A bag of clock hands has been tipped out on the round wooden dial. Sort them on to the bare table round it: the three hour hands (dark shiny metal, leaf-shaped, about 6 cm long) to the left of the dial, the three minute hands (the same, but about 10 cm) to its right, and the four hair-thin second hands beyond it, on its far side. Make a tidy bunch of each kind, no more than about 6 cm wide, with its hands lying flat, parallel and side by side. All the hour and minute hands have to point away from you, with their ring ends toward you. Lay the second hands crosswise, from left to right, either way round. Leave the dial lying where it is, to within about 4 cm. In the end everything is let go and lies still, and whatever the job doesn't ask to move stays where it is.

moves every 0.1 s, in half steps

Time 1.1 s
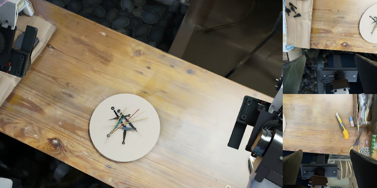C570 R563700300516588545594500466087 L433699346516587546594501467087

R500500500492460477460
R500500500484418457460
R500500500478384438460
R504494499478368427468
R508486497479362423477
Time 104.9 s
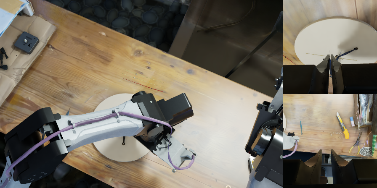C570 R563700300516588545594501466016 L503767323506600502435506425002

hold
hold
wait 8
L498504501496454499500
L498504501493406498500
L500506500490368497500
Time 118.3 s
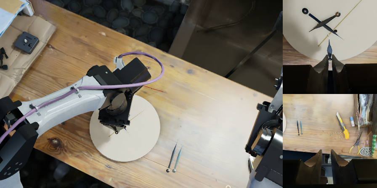C570 R563700300516588545594501466016 L485765327508599506598493480006

L400514512491514510500
L400518511491516510500
L402518510491516510500
L403516509490516508500
L405516509490516508500
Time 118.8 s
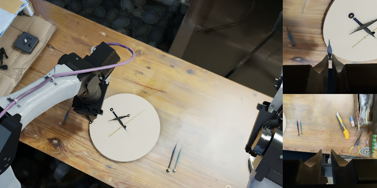C570 R563700300516588545594501466016 L467765334505600504597497474006

L408520505488518509500
L416524503488518509500
L427526499490518508500
L449538489489514506500
L468546482491510505500
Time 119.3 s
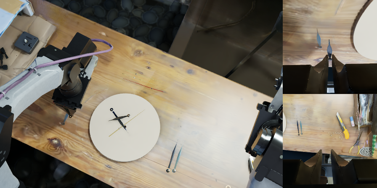C570 R563700300516588545594501466016 L455767338502600502594499467006

L482548479491506503500
L484546478491502503500
L486546478489500504500
L485548476487498505500
L485546476487498505500
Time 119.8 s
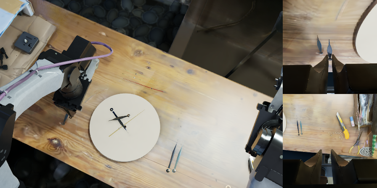C570 R563700300516588545594501466016 L455770338503600504593499464006

L484548474487498505500
L485548476487498505500
L484544474487498505500
L484538474487498505500
L484534474489498504500
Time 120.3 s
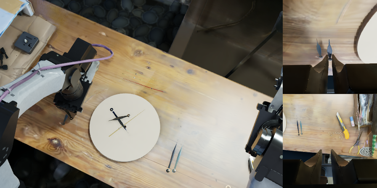C570 R563700300516588545594501466016 L455773338503600503593499464006

L485532476489498504500
L484530474487498505500
L485530476487498505500
L488524479491498503500
L493514488494498502500
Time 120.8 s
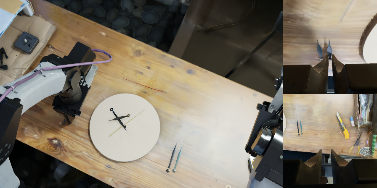C570 R563700300516588545594501466016 L453776335500600499594499465006

L498506494
hold
hold
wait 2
L500500500500500500514
L500500500500500500511
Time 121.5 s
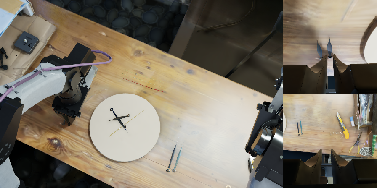C570 R563700300516588545594501466016 L453777335500600499594499465013

L500500500500500500507
hold
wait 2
R476512511495486493500 L505482509507500495500
R454524521489472487500 L508464516514500493500
R438536529483462483500 L507442512518500491500
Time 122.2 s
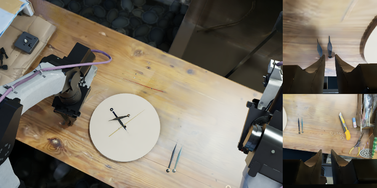C570 R558703302513589543597498474016 L453776335501600500594499465017

R440536528482458479500 L505422509521500488500
R451532524484464480500 L489412510522500490500
R461528521485468482500 L473410514518500491500
R467530520486472484500 L463410520517500494500
R479526518489480487500 L476428521515504495500
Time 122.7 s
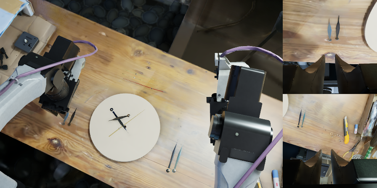C570 R547708306512591539599488498016 L448763336504600508595498468017

R479528518487478488500 L486418531521506493500
R473530520487476488500 L484406531523506492500
R464534524487470488500 L478392533524504491500
R474530518490478489500 L488408532523506492500
R474528518490478489500 L491408527523506492500
